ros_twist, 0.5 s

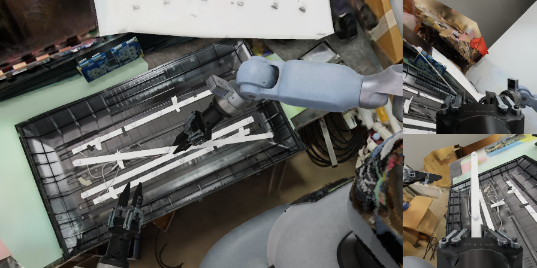R 420 122 128, -6 82 -57, 91 -18 -36, 19. L 358 262 211, 77 -64 -1, -45 -56 69, 43. Camera 68 232 1350, 28 -15 -95, -47 -88 0

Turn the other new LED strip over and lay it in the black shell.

right_twist: {linear: {x: -0.050, y: 0.029, z: -0.107}, angular: {x: -0.41, y: -0.43, z: 0.23}}
right_gripper: {position: 0.000}
left_twist: {linear: {x: 0.006, y: 0.109, z: 0.016}, angular: {x: 0.33, y: -0.02, z: -0.02}}
left_gripper: {position: 0.044}
